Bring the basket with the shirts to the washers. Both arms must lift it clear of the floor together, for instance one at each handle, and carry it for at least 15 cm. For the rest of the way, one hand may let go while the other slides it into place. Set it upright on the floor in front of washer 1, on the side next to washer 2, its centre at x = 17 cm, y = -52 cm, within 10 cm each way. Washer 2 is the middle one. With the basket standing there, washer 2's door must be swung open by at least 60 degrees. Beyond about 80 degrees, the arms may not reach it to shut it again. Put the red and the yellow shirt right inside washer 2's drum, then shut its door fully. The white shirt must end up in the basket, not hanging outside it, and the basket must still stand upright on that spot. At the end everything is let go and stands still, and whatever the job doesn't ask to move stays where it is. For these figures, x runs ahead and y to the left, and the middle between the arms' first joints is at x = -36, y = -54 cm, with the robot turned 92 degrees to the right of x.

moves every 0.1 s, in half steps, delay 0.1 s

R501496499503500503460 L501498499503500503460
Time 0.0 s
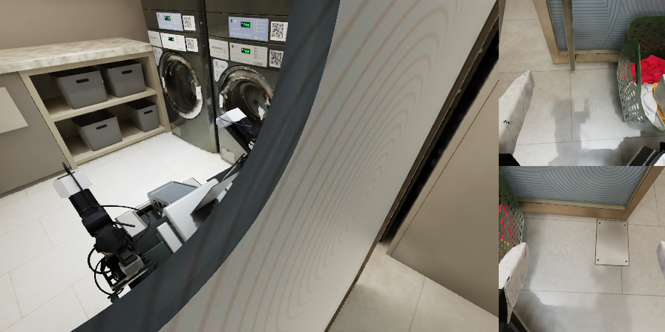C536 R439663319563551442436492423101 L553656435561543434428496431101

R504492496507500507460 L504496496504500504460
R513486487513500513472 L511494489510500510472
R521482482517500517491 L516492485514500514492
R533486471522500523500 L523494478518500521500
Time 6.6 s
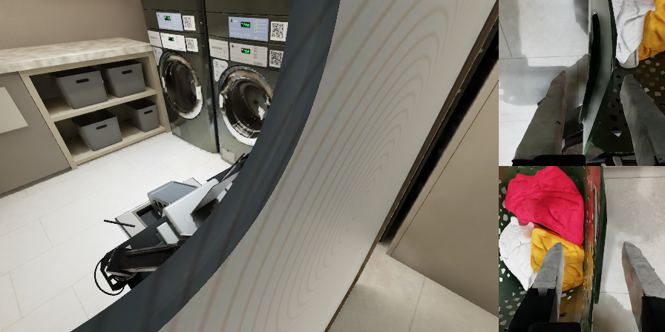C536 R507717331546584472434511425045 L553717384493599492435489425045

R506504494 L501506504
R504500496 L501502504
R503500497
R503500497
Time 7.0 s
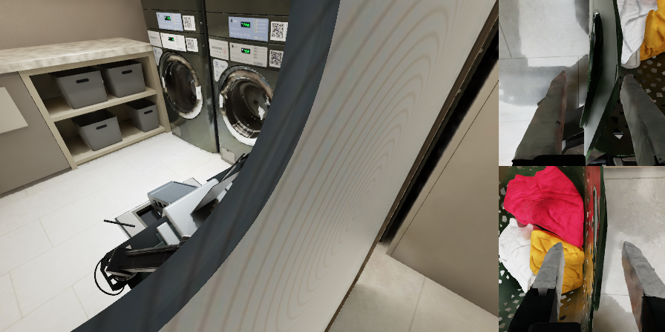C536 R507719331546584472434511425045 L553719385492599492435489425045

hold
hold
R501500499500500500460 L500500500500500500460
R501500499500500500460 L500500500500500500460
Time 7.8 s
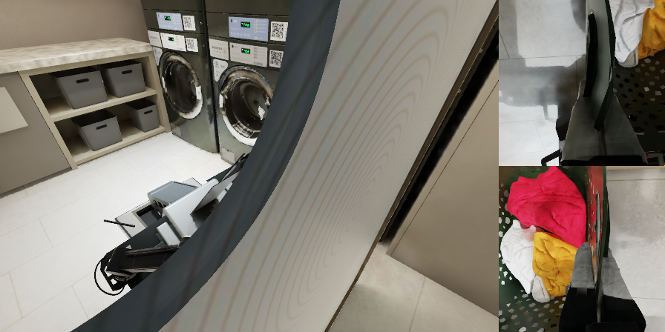C536 R508718331547584472434512425003 L552719385491599491434487426003

L506500503
L506500503
L504502501
L504502504
L504500504
L506500503
L504500501
L504502504
L504502504
L504500501
R499494499 L504494501
R499488499 L504488501
R503472503 L506474509
R507456507500498500498 L508458514
R522444520499494499498 L518444530499494499498
R536442532499492496498 L525442546497490497498
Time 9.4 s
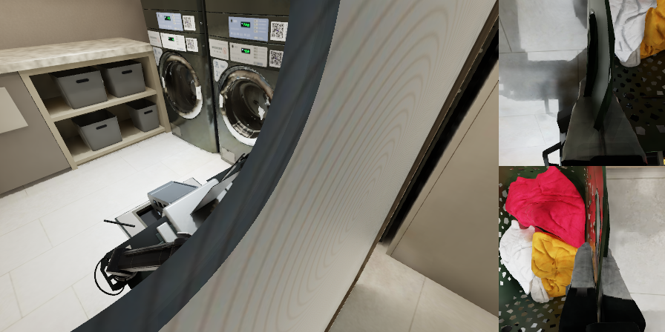C536 R509714332546585473435511425003 L552715387491599493435488425003

R543454544500490497498 L529454564499488499498
R548466549501488499498 L529466572499486499498
R539476540501488499498 L525478557499488499498
R543486539500486497498 L525486560500486497498
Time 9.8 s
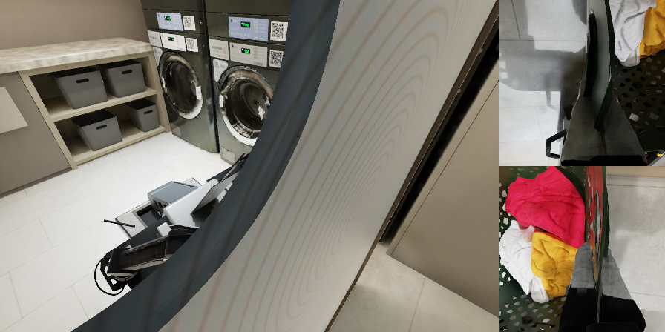C536 R515708339548584475440511421003 L555708396491599491440488421003

R550490543500484497498 L525492568500482497498
R546492539501486499498 L522494562501484499498
R548494540500484500498 L518494567501482499498
R556494543500480500498 L516496571501478499498
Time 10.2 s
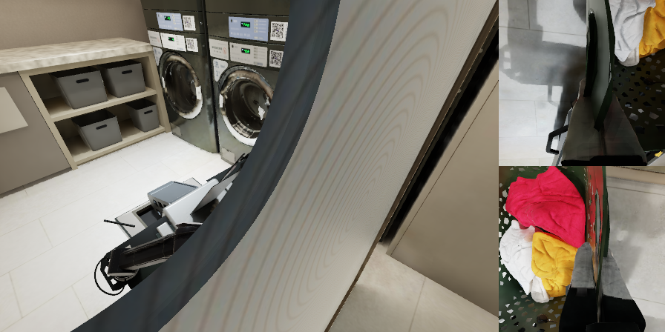C536 R524707347550584480447512416003 L558707407492599491447488416003

R550494537500480500498 L518496564500480497498
R548496540501480499498 L513496565500480497498
R553492543500480500498 L512496569500478497498
R546494539500482500498 L512496564503480497498
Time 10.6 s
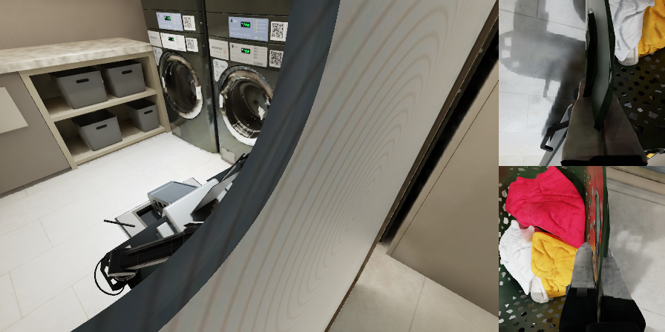C536 R533707355552584486458511410003 L560707419493599489458487410003

R542496546500482500498 L512496567503482497498
R545492549499484499498 L510498571500482497498
R539492543499484499498 L512498564501482496498
R533494548500486500498 L509498567503484497498
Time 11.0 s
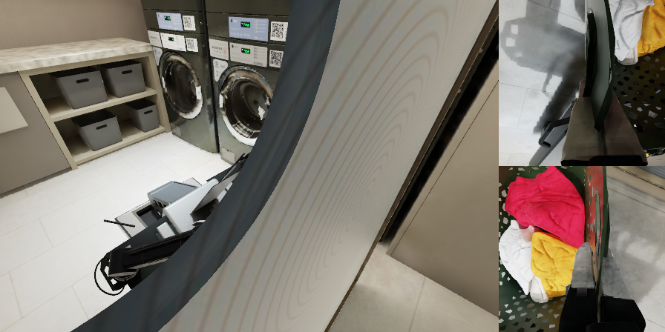C536 R542707365554584493469511405003 L561707431494599488469487406004

R536492554500488500498 L509498572503486497498
R531494548499490499498 L512498564501488496498
R526498550499490499498 L512502567501488496498
R526500555499490499498 L510506571503488497498
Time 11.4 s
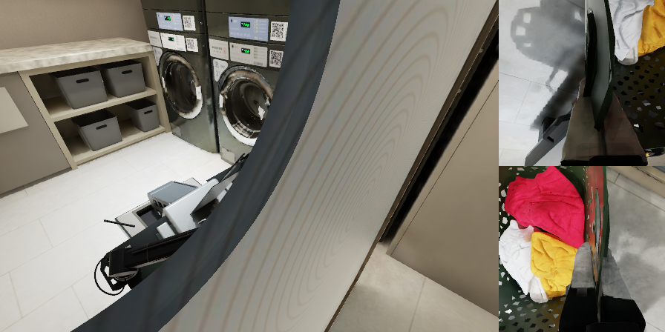C536 R548707377554584498478512403003 L561707445494599489477488403004

R524500547500492500498 L509506564503490497498
R521508550500492500498 L506512564503490497498
R522512551500494500498 L509516564501490496498
R521514547501494499498 L512516558503492494498
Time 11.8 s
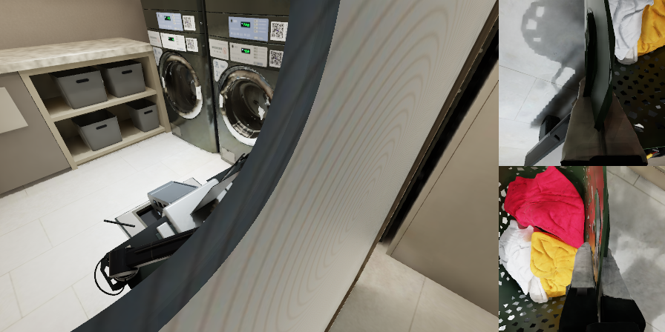C536 R552709387554584501483512402003 L561708455494599489482488402004

R517516537 L509518547504492496498
R512516527501498499498 L508518537501494496498
R511514520501498499498 L508516531
R510510516 L508512526500496497498
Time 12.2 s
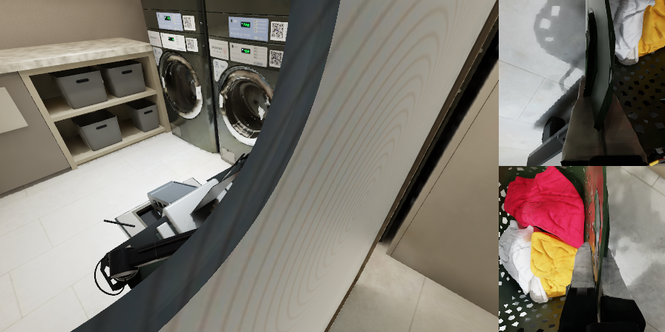C536 R554714396554584504487514402003 L561712465496599490486490401003

R508504506 L508508517
R507504501499500499498 L508508511501498496498
R507506499 L508510509
R507508499500500500498 L508510509
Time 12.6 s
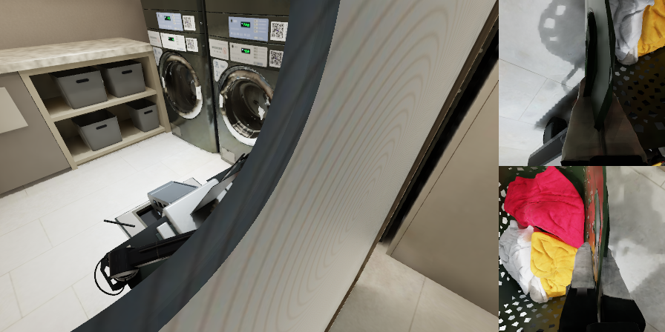C536 R555716399554584506488514402003 L561714468496599491488490401004

R506510500 L508510509
R503506497 L507508507500498497498
R504504493 L508506503
R503504492501500499498 L508506500
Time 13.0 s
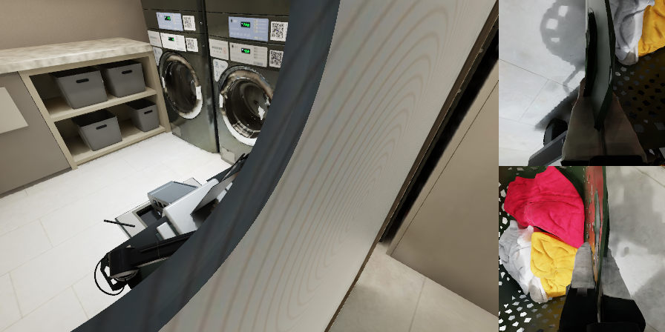C536 R555718401554584506488514402003 L561716469496600491488491401003

R504502490 L508504500
R504498490 L508502500
R504494490 L508500500
R504494490 L508500500
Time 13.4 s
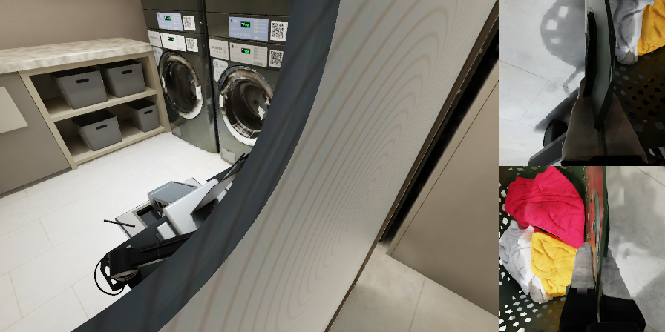C536 R555719401555583507488515402003 L561717470496600491488491401004

R504494490 L508500500
R504494490 L508500500
R504494490 L508500500
R504494490 L508500500
R504494490500500500540 L508500500
R504494490500500500540 L508500500
R504494493500502500540 L506500497
R500498503501500501528 L504500496
R499500507501500501515 L504500496
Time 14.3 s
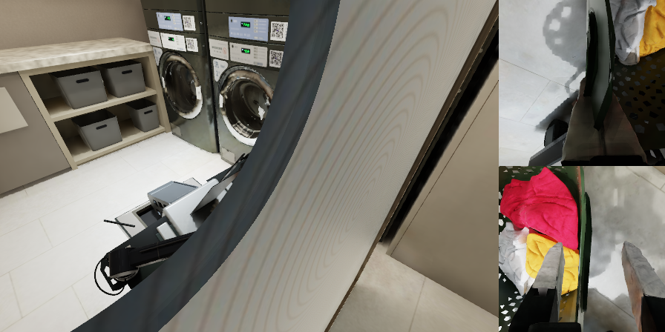C536 R556718398554584506488514402050 L561717470497600493489492401003

R500500506501500499505 L503498494
R499502504 L501498496
R497502503
hold
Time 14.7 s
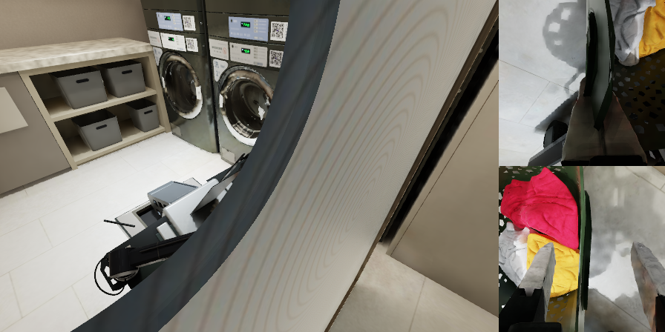C536 R557718398555583505488514402060 L562717470497600492489492401003

R496494501
R493486501
R483462500
R479434498
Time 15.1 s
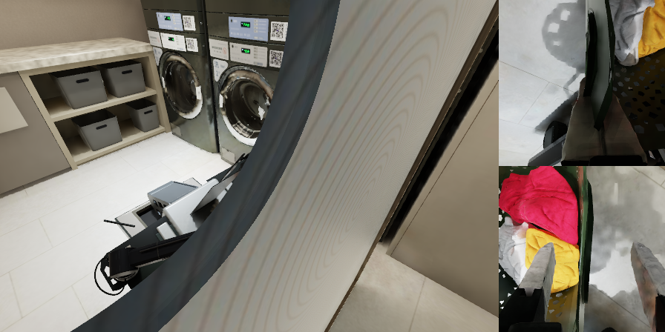C536 R554718399553584506489514402060 L562717470497600492489491401003

R484440498
R480444486501502499500
R472448471500504503500
R466450468500504506500
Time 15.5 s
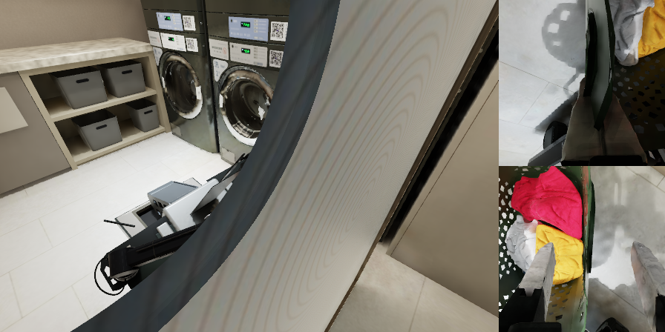C536 R552708398555583507488516402060 L562717470498600492489491401003

R476450453503508503500 L501500507
R475460440503510503500 L500500514503498500498
R472470432503510506500 L498502518
R474478425504512507500 L495502532501496501498
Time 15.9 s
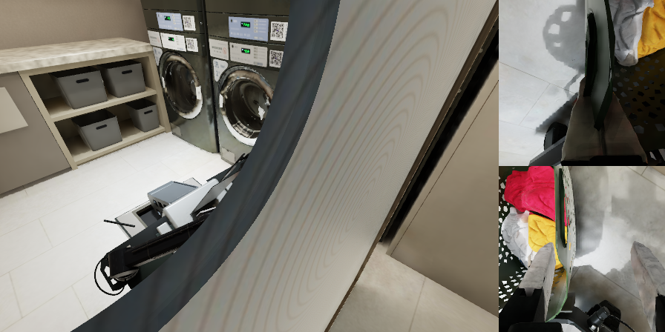C536 R546700391552585505484516403060 L562716471498600491489491401004

R471480425504514507500 L495502547501494501498
R468480425503514509500 L495502555503488503498
R477486447503508506500 L494502540503492503498
R475486449501508504500 L492502541503492503498
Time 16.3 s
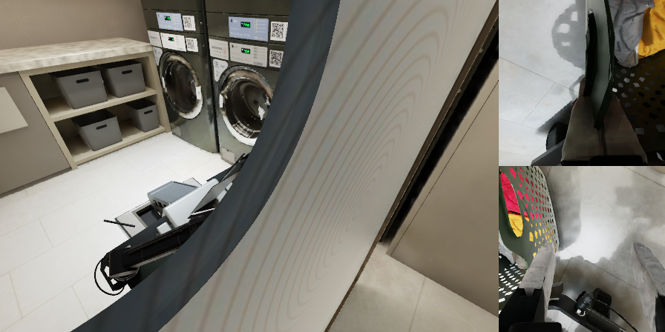C536 R540695376548588503474517405060 L562717478499600492492492401003

R465486444503510506500 L492502552501492501498
R457486433504512507500 L487502563500488503498
R471484447503510503500 L487502547501488504498
R467486452501510504500 L488500545501488504498
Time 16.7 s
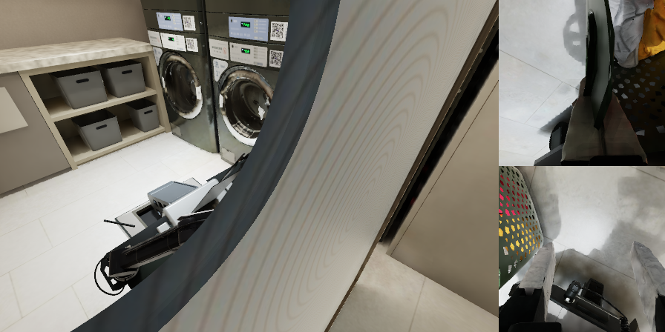C536 R534693367545589502469518407060 L562717486500600492494492401003

R457486450504512507500 L489500552501492501498
R448486441504514507500 L484500563500488503498
R465486453501510504500 L485502545500488503498
R459488459503510506500 L484502544500488503498
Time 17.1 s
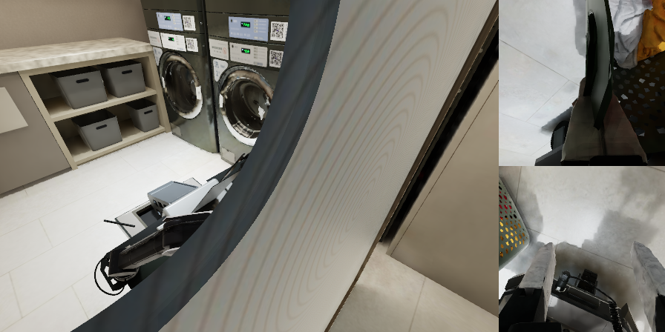C536 R526690357541591501461519410060 L561717497501600492500492400003

R450490457504512507500 L484502549500490503498
R437488447504514507500 L481502561501488504498
R458486460503510503500 L484500544501488504498
R454488464501510504500 L483500545500488506498
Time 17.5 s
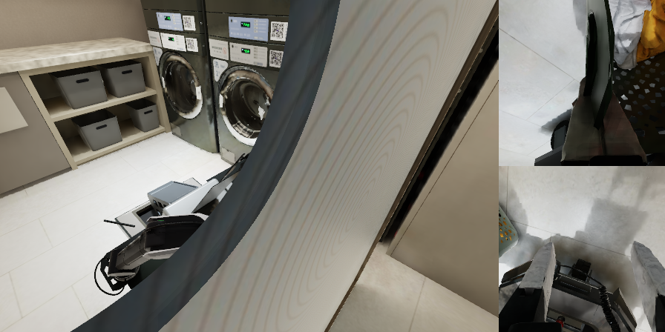C536 R517688349538593500454519413060 L560717506502600492505492400003

R447490465503510506500 L480500551499490504498
R441492463503510506500 L477502556500488503498
R457490470503510503500 L480502542501488504498
R465494478503508503500 L481502535500490506498
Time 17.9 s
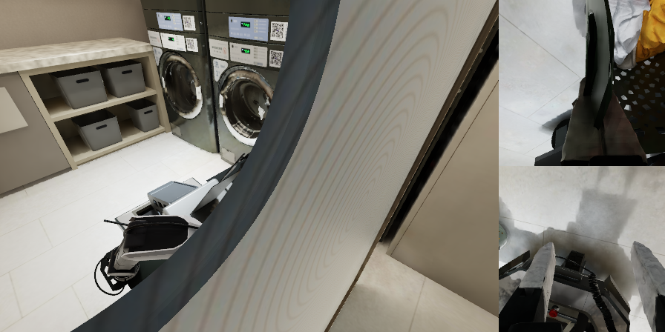C536 R508686343535594500448519417060 L558717515502600492511492401003

R470496484503506503500 L484502532499492504498
R475496486500506503500 L480502531499492504498
R480496488 L481502524499492504498
R482498490501504501500 L484502518499494504498
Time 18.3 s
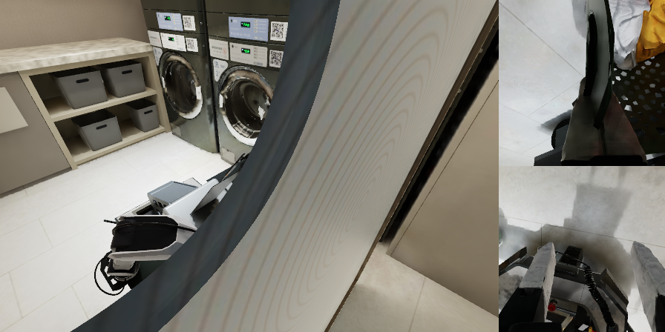C536 R503686341533594500445519419060 L556717521503600491515491402003

R487498490 L487502513499496504498
R492498491 L486504511497496506498
R493500496 L486506511496496504498
R494500497 L486506511496494504498
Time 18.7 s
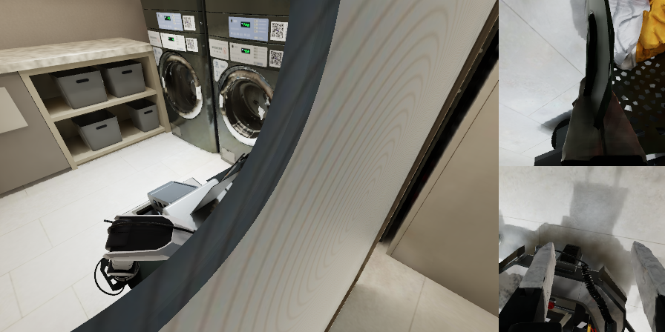C536 R501685339533595500443519420060 L556717523503600491516490402003

R497500497 L486506505496494504498
L489506503496496504498
L490504498
L490502496
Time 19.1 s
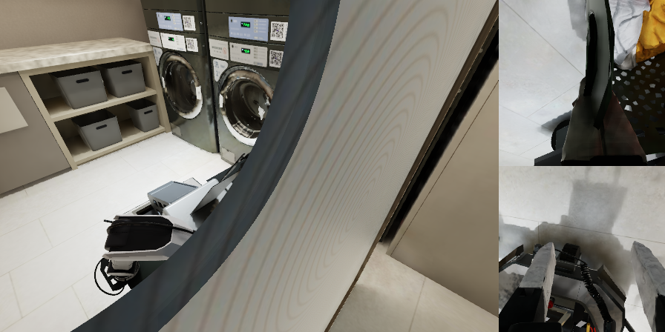C536 R500686339532595500443519420060 L555719525503599489517489402003

L489502494
L489502494
L490502496
L490502496
L493500496
L494500497
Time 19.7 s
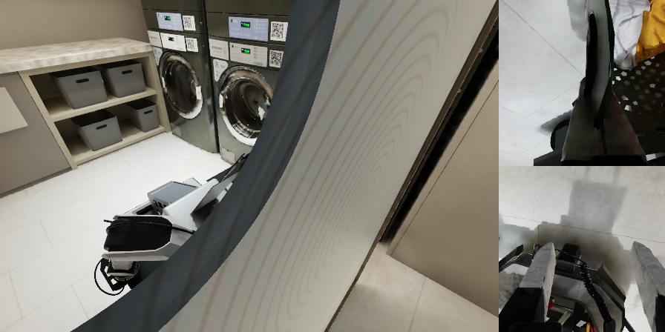C536 R500686339532595500443519420060 L555719526503599489517488402003

L496500499
L496500499
hold
hold
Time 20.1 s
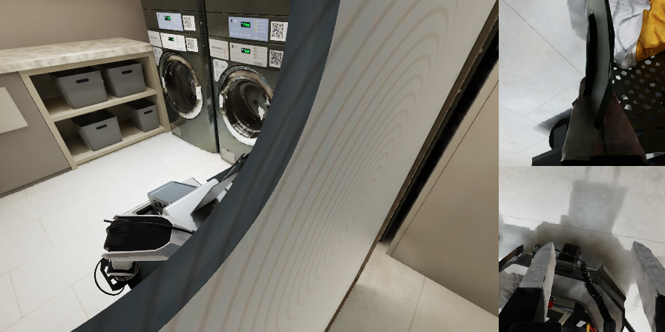C536 R500686339532595500443519420060 L555719525502599488518488402003

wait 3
L500500500500500500540
L500500500500500500540
L503502503501502499540
L504502504501502499540
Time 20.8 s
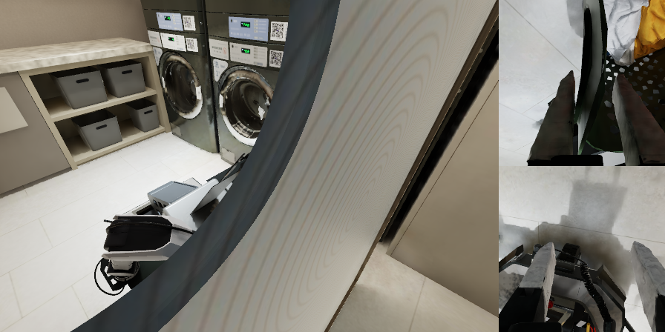C536 R500686339532595500443519420060 L554718525501599487519487403039

L504502504501502499540
L504502504501502499540
L503502503501502499524
L501500501500500500510
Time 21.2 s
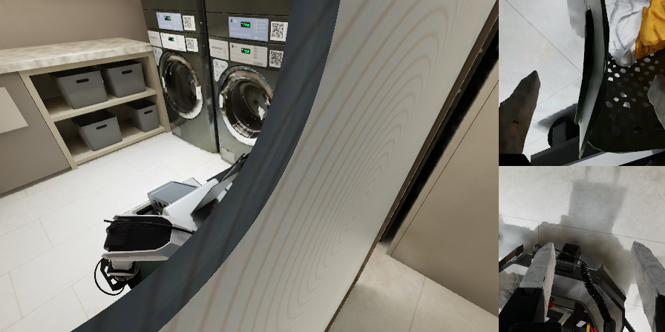C536 R500686339532595500443519420060 L554719525501599488519488403091

hold
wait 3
L500492500
L500482503
L501458507
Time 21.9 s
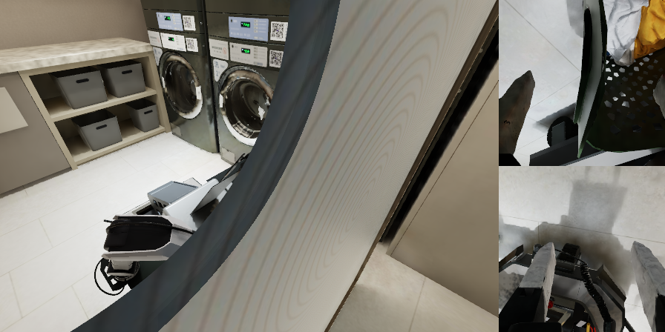C536 R500686339532595500443519420060 L554718525501599487519487403100

L500438514
L498426521507496493500
L497426525511494489500
L493442527516490482500
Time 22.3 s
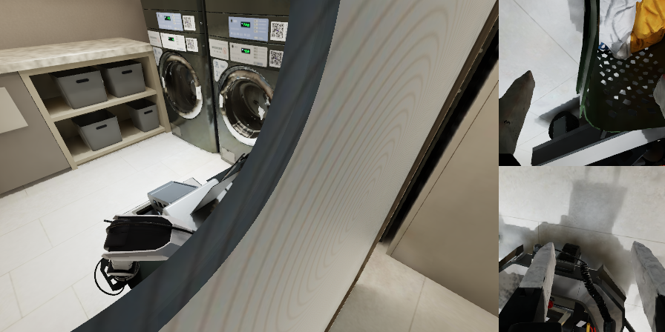C536 R500686339532595500443519420060 L554707527504599489519488403100

L493458530519488476500
L487472530520484475500
L486478531520482472500
L484478532522482471500
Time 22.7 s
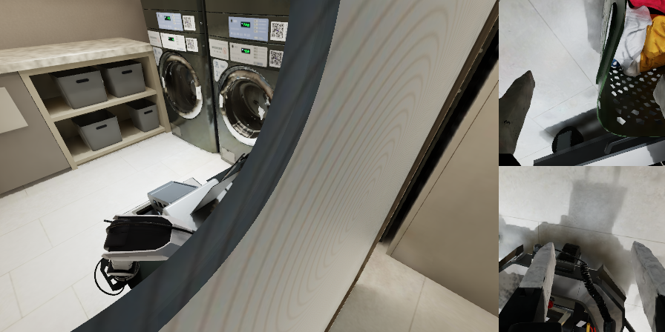C536 R500686339532595500443519420060 L553699533520598502526497403100

L481476532522482471500
L481470532520484472500
L483468534520482472500
L481462538522482471500
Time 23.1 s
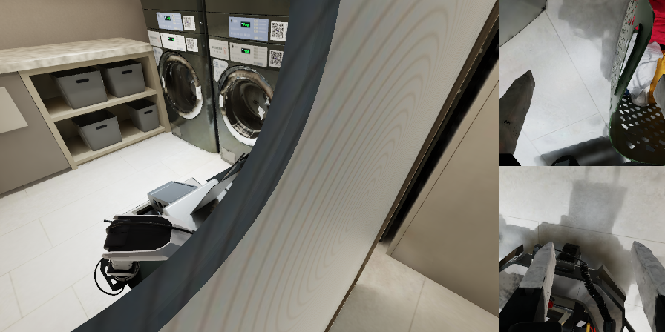C536 R500686339532595500443519420060 L550694540538590519537504407100

L480460537522484473500
L477456539520482472500
L478454538522482471500
L474450539522482471500
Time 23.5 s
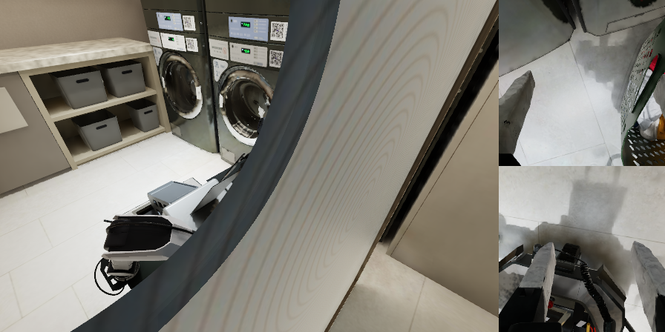C536 R500686339532595500443519420060 L547686548552577537548509413100

L473448538519484471500
L470444541519484471500
L468442542522484471500
L466440542522484471500
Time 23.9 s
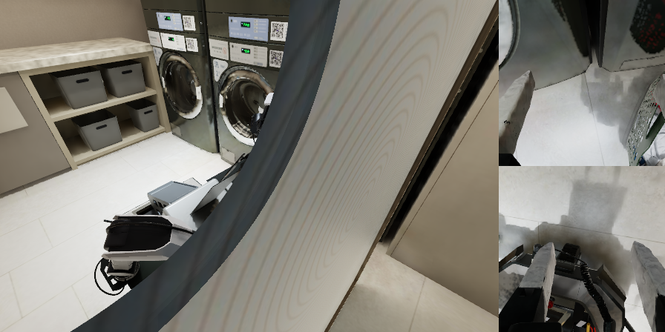C536 R500686339532595500443519420060 L543675556562559552559509420100

L464440541519484471500
L461436541519486471500
L461432541519486471500
L463438536517488475500
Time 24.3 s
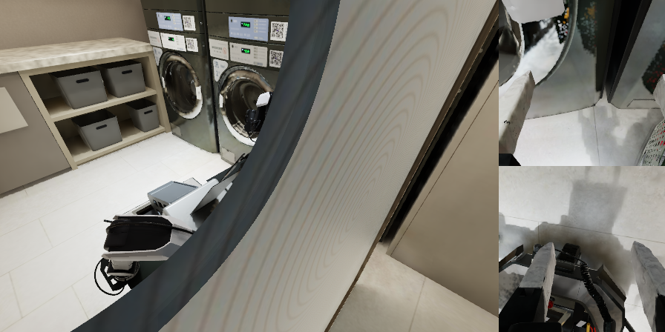C536 R500686339532595500443519420060 L537662564566538565569504428100

L467446529516490479500
L476464518511494486500
L483478511509496492500
L491490506
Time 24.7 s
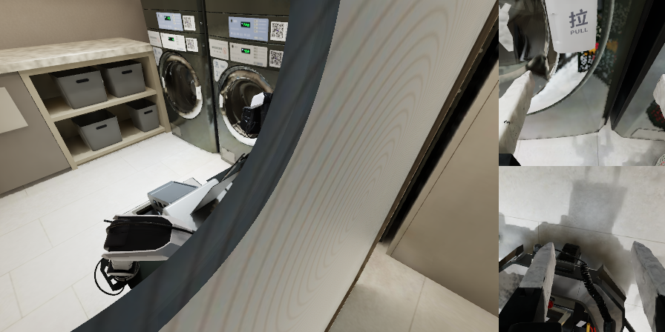C536 R500686339532595500443519420060 L532653568566524571573500432100

L497496503
hold
hold
L506502509500506500500
L513506516499510501500
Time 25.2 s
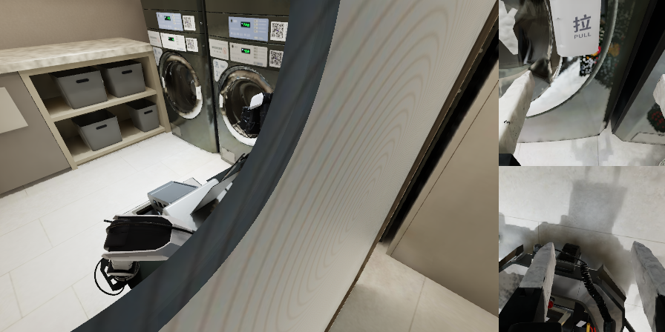C536 R500686339532595500443519420060 L531652569566521572573500432100

L528514534496518504500
L545520549494526506500
L535514536499520504500
L535514536499516504500
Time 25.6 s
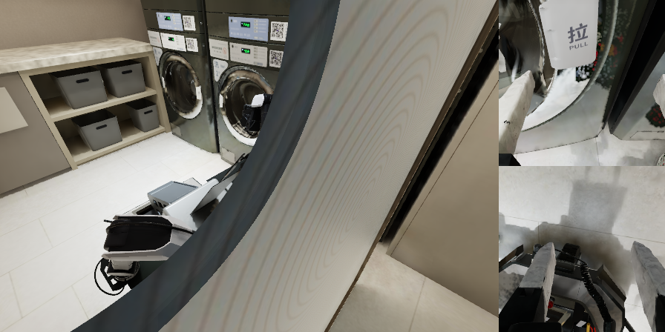C536 R500686339532595500443519420060 L536654576574524563565500424100

L541516544496518504500
L538512539497516506500
L539512532497512506500
L541510530496508504500
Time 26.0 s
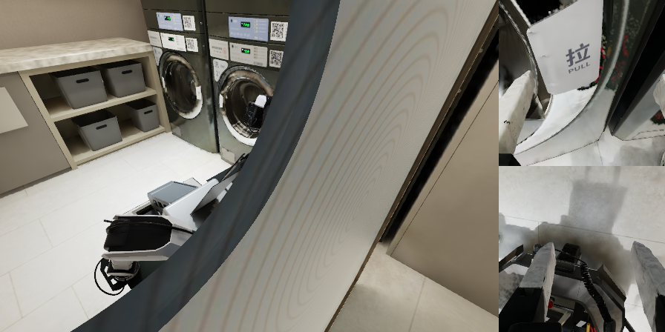C536 R500686339532595500443519420060 L543656583579527555557500418100

L539506520500506503500
L537508506499504501500
L521506488
L512504478
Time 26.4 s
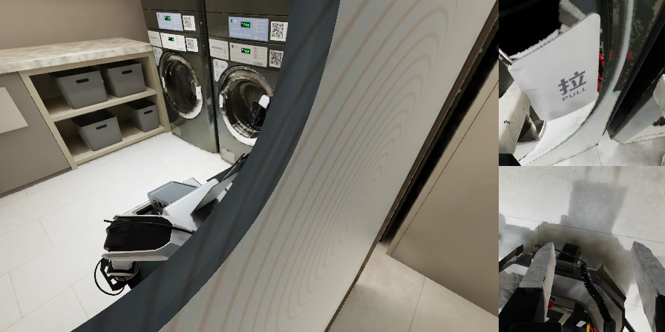C536 R500686339532595500443519420060 L549657586580529552554500416100

L493504467499498501500
L486502457497498500500
L472500446496498501500
L465502439496496501500
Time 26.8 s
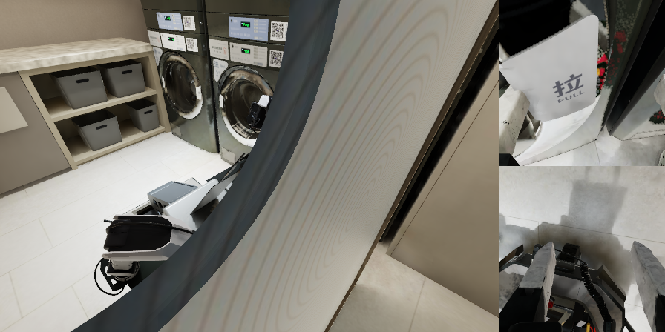C536 R500686339532595500443519420060 L545658581578530556558501418102

L458500434493494501500
L457500436494494503500
L472498452494496500500
L469498460494494497500
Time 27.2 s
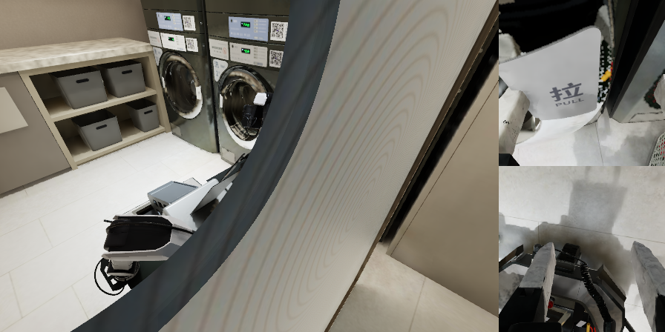C536 R500686339532595500443519420060 L537658572573533559562502422102

L461498460496490499500
L454498464496478499500
L455500474496468499500
L465502481496464501500
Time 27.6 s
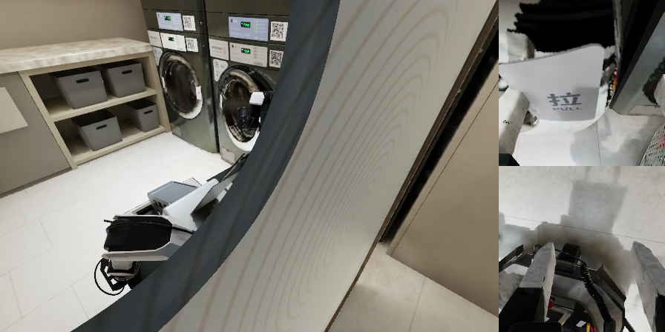C536 R500686339532595500443519420060 L528658565566535567571500430102

L470500484499460501500
L482496487499460501500
L492500489497462503500
L504498496497464503500
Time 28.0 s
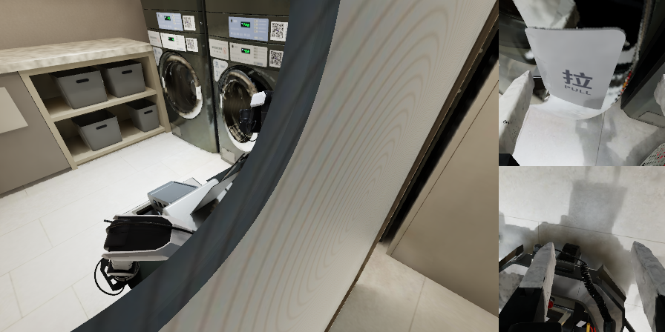C536 R500686339532595500443519420060 L522658563547536581587499450102

L511498503499464501500
L515498507499464501500
L515500507497464503500
L513498510497464503500
